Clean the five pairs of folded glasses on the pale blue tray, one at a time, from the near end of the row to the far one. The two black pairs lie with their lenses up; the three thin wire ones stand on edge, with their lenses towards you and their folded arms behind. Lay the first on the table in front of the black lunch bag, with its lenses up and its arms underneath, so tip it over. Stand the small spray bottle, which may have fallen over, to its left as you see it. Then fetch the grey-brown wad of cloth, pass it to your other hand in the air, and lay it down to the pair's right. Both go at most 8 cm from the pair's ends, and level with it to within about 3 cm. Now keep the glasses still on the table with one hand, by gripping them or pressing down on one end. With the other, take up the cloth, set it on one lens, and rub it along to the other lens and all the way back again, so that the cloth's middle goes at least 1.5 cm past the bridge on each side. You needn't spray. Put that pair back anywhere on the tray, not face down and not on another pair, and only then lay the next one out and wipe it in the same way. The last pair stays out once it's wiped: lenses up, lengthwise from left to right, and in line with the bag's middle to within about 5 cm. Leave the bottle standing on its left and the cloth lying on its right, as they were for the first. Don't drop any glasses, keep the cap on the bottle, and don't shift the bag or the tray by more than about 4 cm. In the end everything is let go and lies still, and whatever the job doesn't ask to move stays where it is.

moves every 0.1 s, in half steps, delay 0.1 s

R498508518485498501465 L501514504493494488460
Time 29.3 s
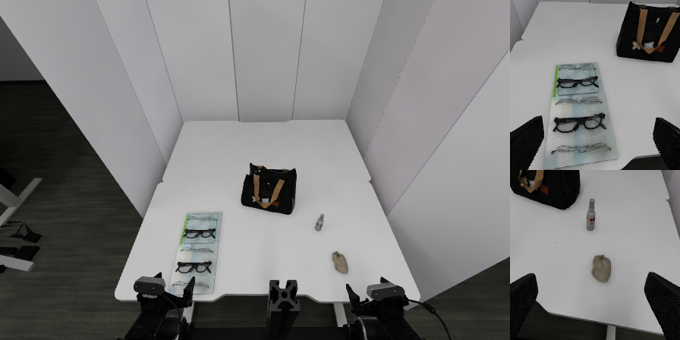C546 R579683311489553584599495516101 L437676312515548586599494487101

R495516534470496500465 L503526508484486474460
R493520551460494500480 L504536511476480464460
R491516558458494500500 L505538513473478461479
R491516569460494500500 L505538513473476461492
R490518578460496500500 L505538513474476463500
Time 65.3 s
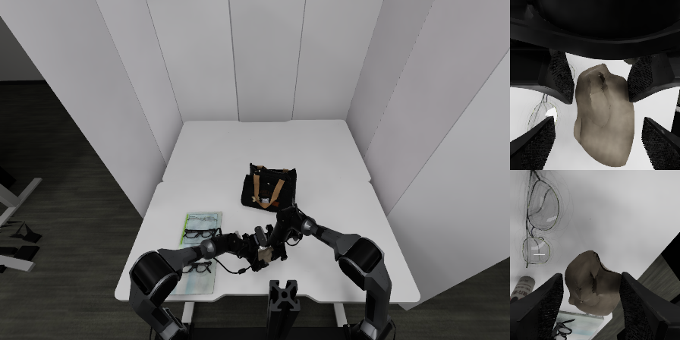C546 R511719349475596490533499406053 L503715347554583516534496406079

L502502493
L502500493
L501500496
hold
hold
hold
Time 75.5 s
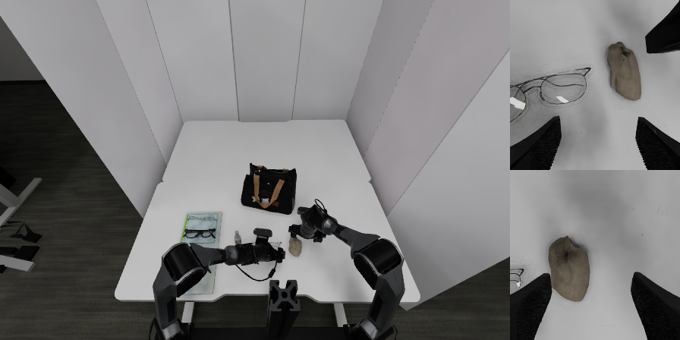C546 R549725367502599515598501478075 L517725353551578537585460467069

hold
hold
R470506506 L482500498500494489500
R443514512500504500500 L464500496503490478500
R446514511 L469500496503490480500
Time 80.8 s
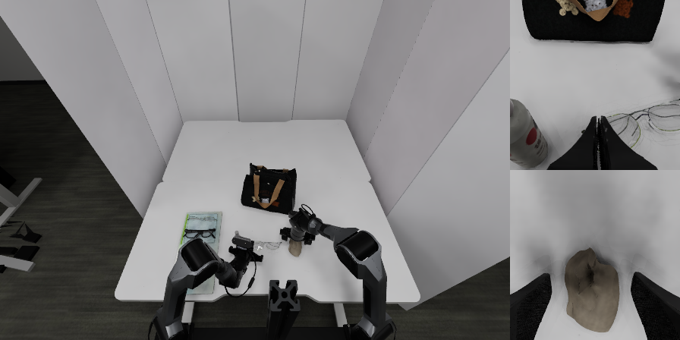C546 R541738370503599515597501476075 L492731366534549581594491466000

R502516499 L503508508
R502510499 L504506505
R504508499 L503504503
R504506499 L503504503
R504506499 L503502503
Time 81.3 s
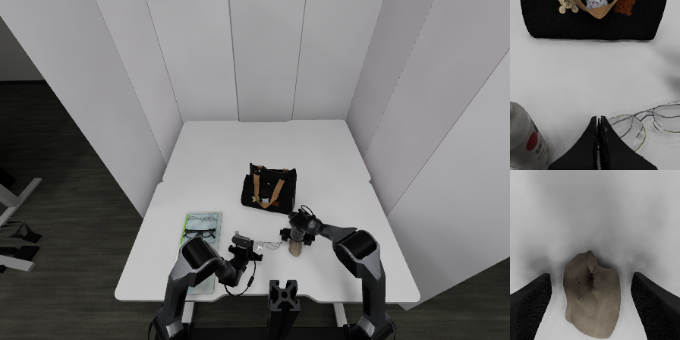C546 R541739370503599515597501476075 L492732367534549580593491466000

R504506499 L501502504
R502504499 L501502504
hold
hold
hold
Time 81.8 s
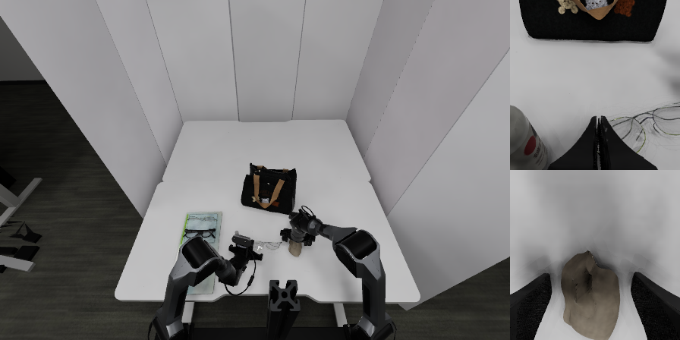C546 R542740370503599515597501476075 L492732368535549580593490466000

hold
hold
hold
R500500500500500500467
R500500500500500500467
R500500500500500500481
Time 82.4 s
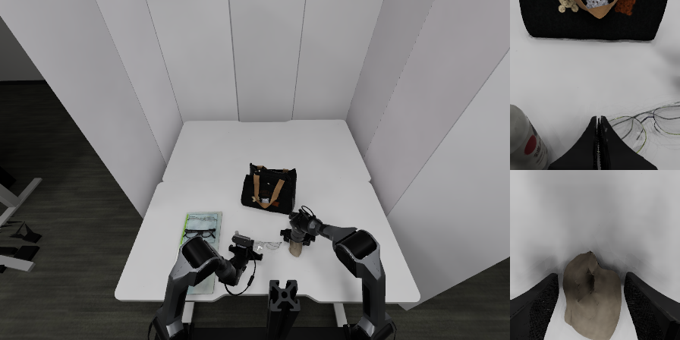C546 R542740370503599515597501476052 L492732368535549580593490466000

R500500500500500500490
R500500500500500500490
R500500500500500500491
R496470499
R494440500
R490426502
R461434503
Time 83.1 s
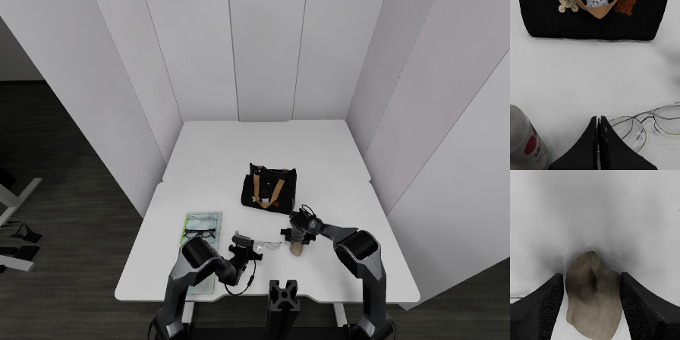C546 R542735371504599515597500475052 L492732368535549580593490466000

R430454502501496502490
R423470498501494502490
R417488494499494503490 L499508498
R421498494 L499516496
R424498496496496501490 L499518496
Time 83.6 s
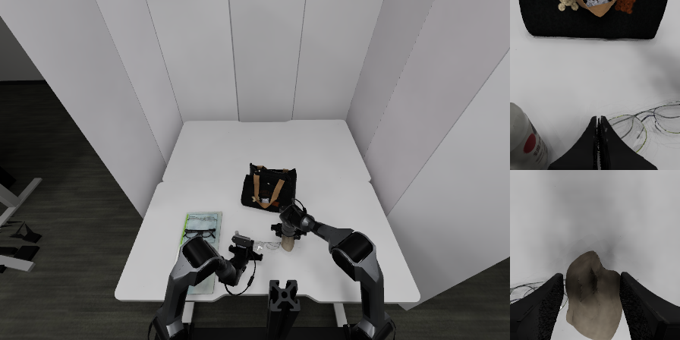C546 R529730372503599516598501479052 L492734367534550579593490466000

R443496495 L500508500
R457504494 L499510496501500502500
R466512493 L498514494497500503500
R468516494 L497516492495500504500
R470514494 L497520491493500505500
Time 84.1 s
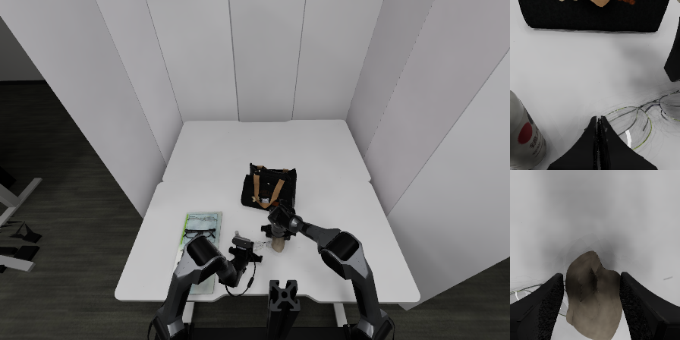C546 R521732372503599515598500480052 L492735367534550579593490466000

R473508497501498502490 L495524487491500505500
R476506498 L495528485491500505500
R478508497 L494530483489500506500
R476508498 L493534481488500507500
R476508498 L491538480486500507500
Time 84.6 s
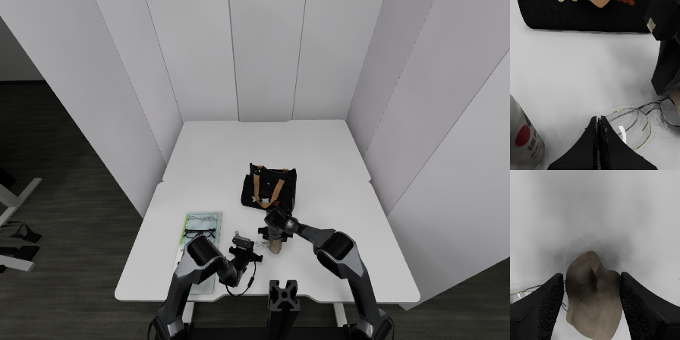C546 R518735371504599515598499481052 L492735367534550579593490466000

R480506499 L491538480486502507500
R485502499 L491538480486502507500
R487502498 L491536480488500507500
R487500498 L491536480488500507500
R489500498 L491536480488500507500
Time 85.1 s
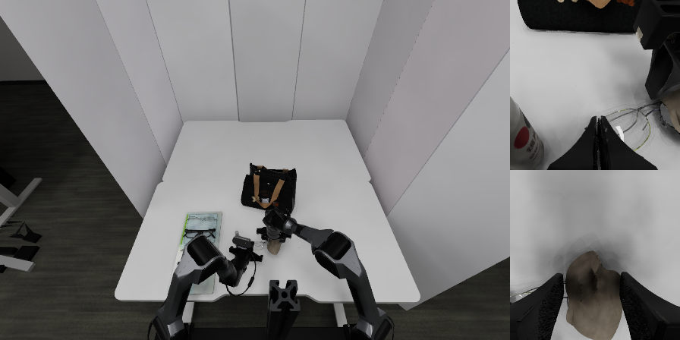C546 R517736371504599515598499481052 L492735367535550579593490466000

R489500498 L490538478486500507500
R490502497 L490538478486500509500
R493502498 L490538478486500509500
R496502499 L491536480486502509500
L491536480488502509500
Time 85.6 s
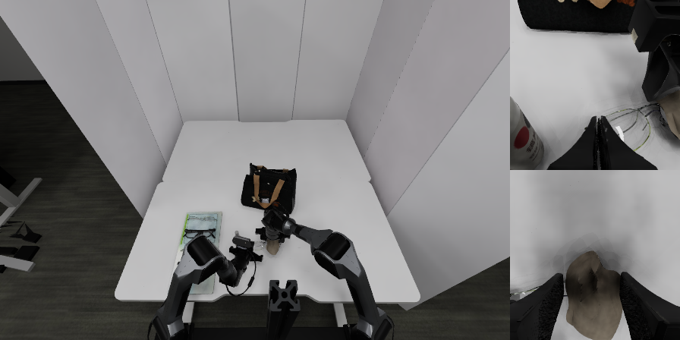C546 R516736371503599515598500481052 L492735368535550579593489466000

L491536480488502509500
L491536480488500509500
R483500500 L488538479486500509500
R468500501 L490538478486502509500
R460500500 L490538478486502509500
R458500496 L490536478486502509500
R464500496 L490536478486500509500
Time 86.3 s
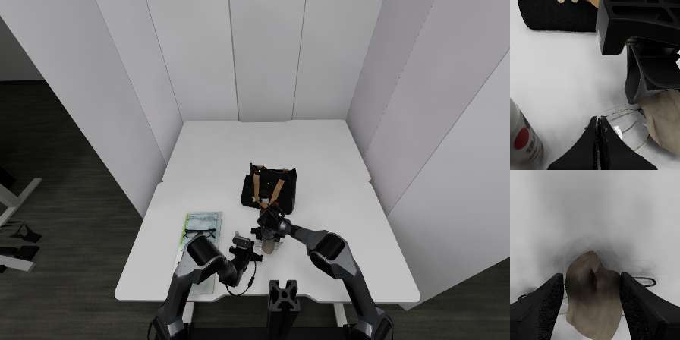C546 R510736372502599516598501482052 L492735368535550580593489466000

R470502494 L488536479486500509500
R476502494 L491536480486502509500
R487502494 L490536478486502509500
R492502495 L491534480488502507500
R492502495 L491534480488500507500
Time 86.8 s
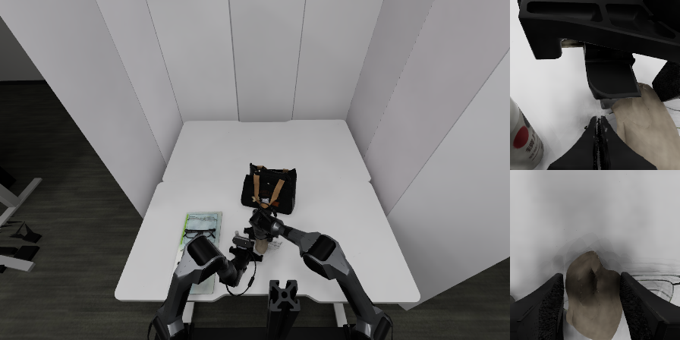C546 R503736373502599517598501482052 L492735367535550579593489466000

R489502493 L489534481488500509500
R488502491 L489532481488500509500
R487502492 L491532480488502509500
R487502492 L491532480488502509500
R488502491 L491532480488502509500
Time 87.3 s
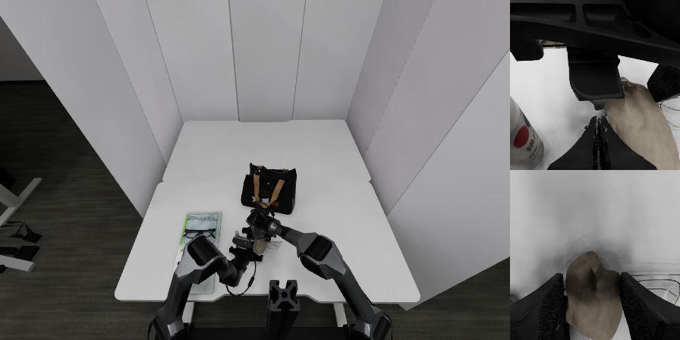C546 R502736373504599516598499481052 L492735367534550579594489466000

R489502493 L491534480488502507500
R488500491 L491532480488500507500
R488500491 L491532480488500509500
R500500500500500500490 L491532480488502509500
L493532479488502509500
L493532479488502507500
L491532480488502509500
L491532482488502509500
L491532480488502509500
L491532480488502507500
L491532480488502507500
L491532480488502509500
L491532480488502509500
L491532482488502509500
L491532482488502509500
R514498503 L491532480488502509500
R527498509499498503490 L491532480488502507500
R541498507 L491532482488502507500
R553496504 L491532480488502509500
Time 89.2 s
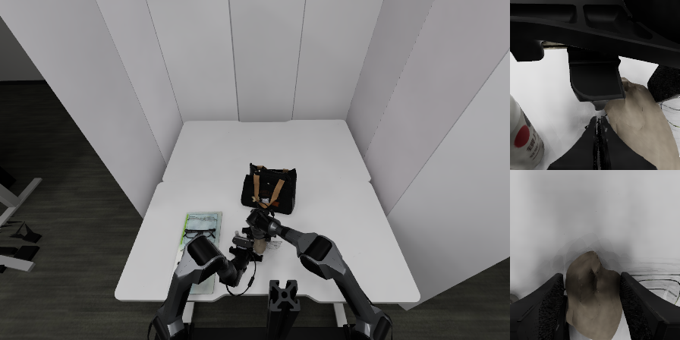C546 R502736373502599516598501483052 L492736367534550579594489466000

R565498502 L491532480488502509500
R573498503498504494490 L491532480488502509500
R573498503498504494490 L491532480488500509500
R567498503498502494490 L491534480488500509500
R559496504 L491534480488502509500
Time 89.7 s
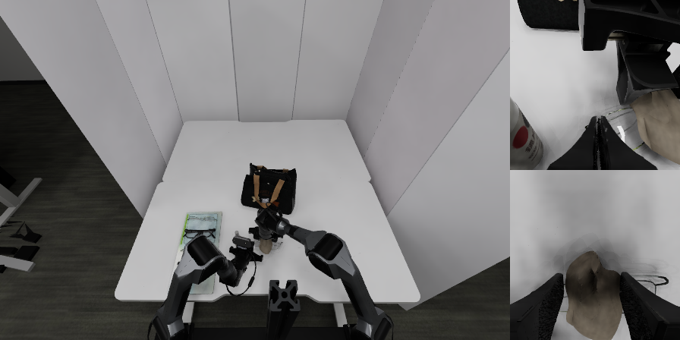C546 R510736372500599516598503482052 L493735367535550579593489466000

R546494505 L489534481488502509500
R542494504 L489532481488502507500
R542494504 L489532481488500507500
R544494505 L489532483488500509500
R546494505 L489532483490500508500
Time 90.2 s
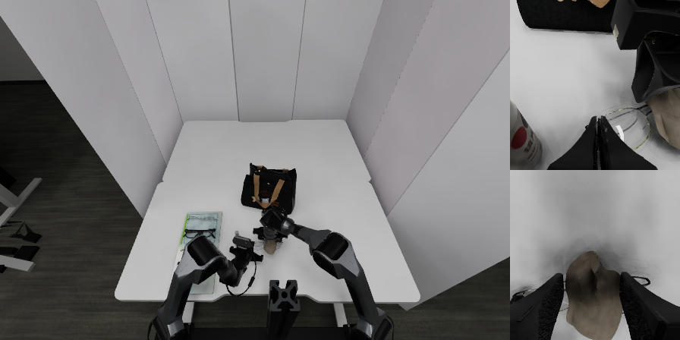C546 R513736372500599516598502482052 L493735367535550579593489466000

R546494505 L489532481488502509500
R542494504 L489532481488502507500
R534494505 L489532481488502509500
R527492505 L489532483488500509500
R527492505 L489532483488500509500
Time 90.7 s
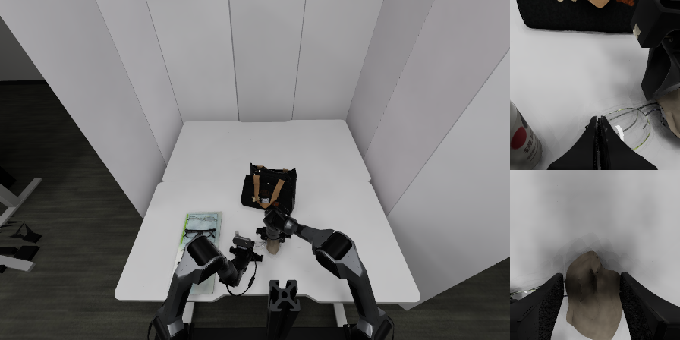C546 R516736372501599515598502482052 L493735367535550579593489466000

R500500500500500500490 L489532481488500509500
R500500500 L489532481488502509500
L489532481488502507500
L489532481488502507500
L489532483488500509500
L489532483490500508500
L489532481488500509500
L489532481488502507500
L489532481488502509500
L489532481488500509500
L489532483488500509500
L489532483488502507500
R503474501 L491490488497502503500
R504448501 L494450496506500500500
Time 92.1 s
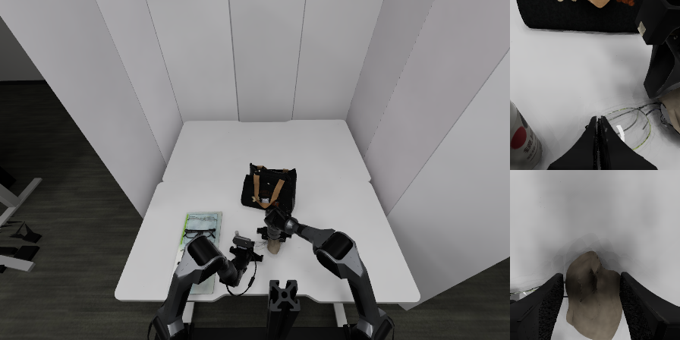C546 R517735372501599515598502482052 L493735367535550579593489466000

R533444497 L498430488503506501500
R559448493 L505410485503512501500
R574462493 L510406486502516499500
R583478487 L512420487499520503500
R582484485 L514432491497522503500
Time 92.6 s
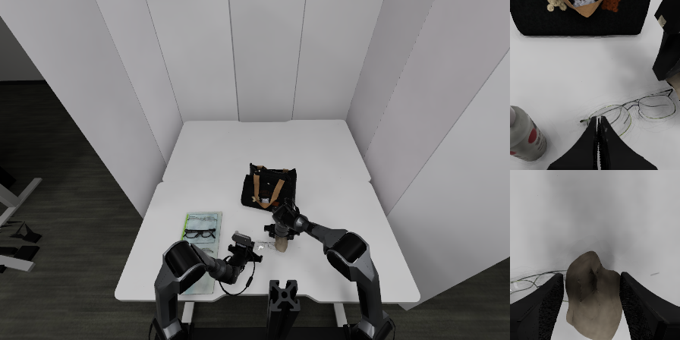C546 R528728370502599515598501482052 L493725362540557572590489458000

R575484484501500502490 L515440495498524505500
R575484484 L521440499500526506500
R577484483503498501490 L524440502503528508500
R576484486 L523442505505526507500
R576486486 L521446505505526507500
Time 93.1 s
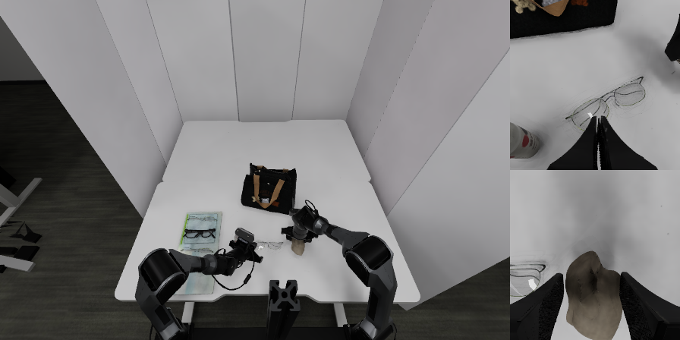C546 R543727366502599514599501483052 L496720359547566559583491445000

R577486485 L520448508503526509500
R575486484 L519450510505524509500
R577486483500500500490 L519454510506524511500
R579486484 L517458513506524511500
R575488484 L517460513504522511500
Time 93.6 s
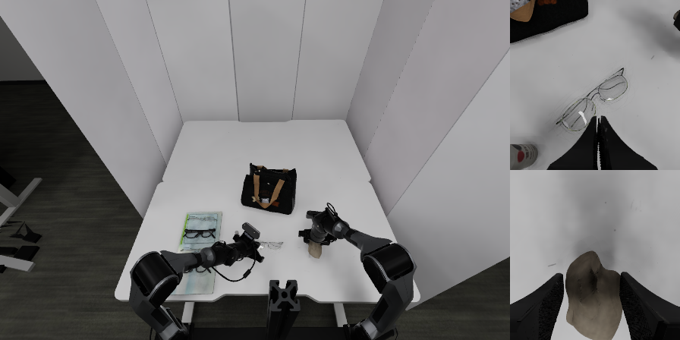C546 R560726363502599514599501483052 L499716357549574546572495431000

R547490489 L519462517503526514500
R520490497 L521466516502528516500
R503490501 L521474518500530519500
R497492503 L519482519499530522500
R497492503 L518490519499532526500
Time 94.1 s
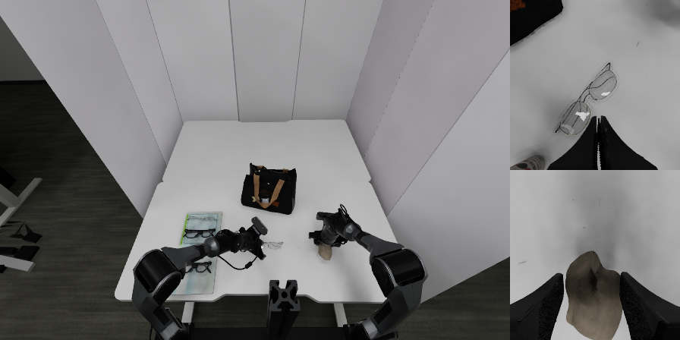C546 R568725361502599514599500484052 L503714358545584530555501416000

R496492501 L518492521499532526500
R496492501 L517496524499530526500
R499494503 L518498526499530526500
L518500526499532526500
L521502524499532526500
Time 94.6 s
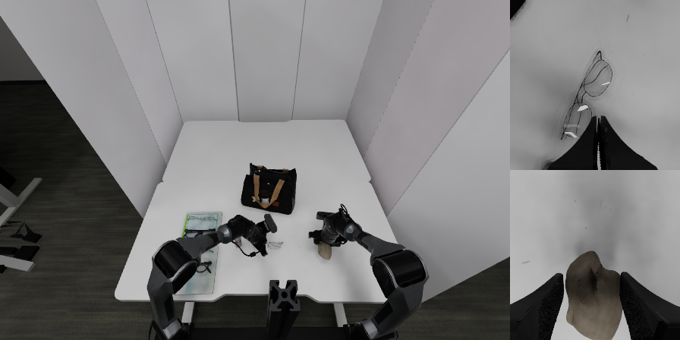C546 R568724361501599515599501483052 L505717361532593516537503407000

L521502522499530526500
L520500520499526522500
L518498519502522516500
L518496519502520512500
L518494519503518509500
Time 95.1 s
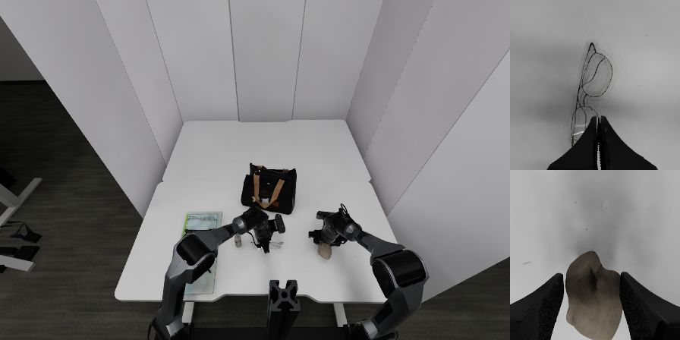C546 R567724361501599515599502483052 L508721363515599505519502402000

L518494519503518509500
L517494517503516509500
L516490515505514507500
L516486514504508501500
L515482512507506495500
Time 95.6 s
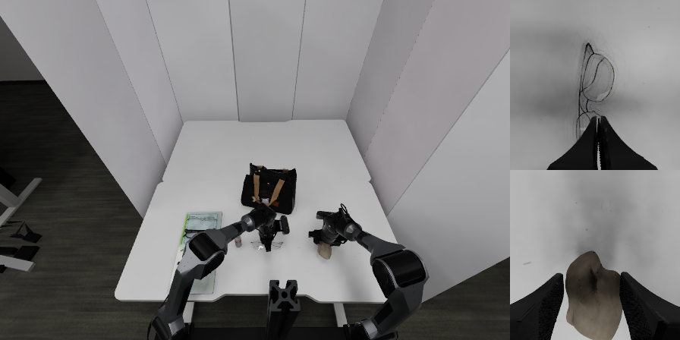C546 R567724361501599515599502483052 L509724365505600501509500400000

L515480512508504493500
L513480512508502493500
L513480512508502493500
L512482510508502493500
L510484509507502495500
L509488507505502496500
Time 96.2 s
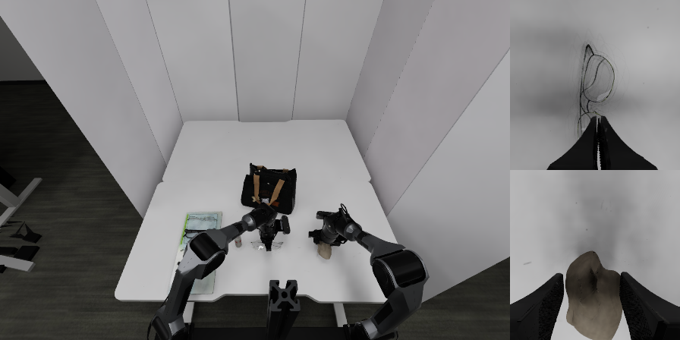C546 R567724361501599515599502483052 L510723365506600502508501400000

L506494504
L503498503
hold
hold
hold
